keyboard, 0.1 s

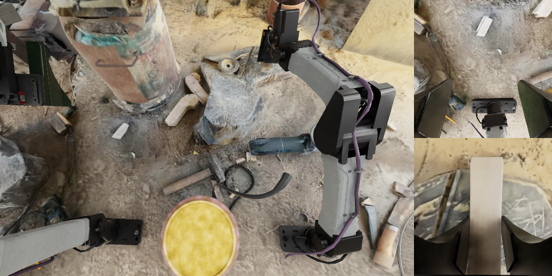R 230 527 545, 10 59 80, 99 -1 -11, 39. L -342 299 199, 3 88 47, 100 0 -5, 87. Camera 608, -2 94 35, 100 2 0

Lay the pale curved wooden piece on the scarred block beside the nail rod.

R> f3 x39
